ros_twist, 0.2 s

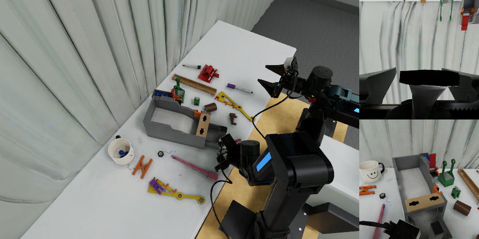R 251 -248 246, 100 3 -9, -3 100 1, 84. L 242 43 39, 64 -29 -71, 40 91 -1, 46. Camera 192 420 874, 30 -42 -86, -83 -56 -1

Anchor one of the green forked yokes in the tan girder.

right_twist: {linear: {x: 0.000, y: 0.000, z: 0.000}, angular: {x: 0.00, y: 0.00, z: 0.00}}
right_gripper: {position: 0.084}
left_twist: {linear: {x: -0.001, y: 0.002, z: 0.000}, angular: {x: 0.00, y: 0.00, z: 0.00}}
left_gripper: {position: 0.042}
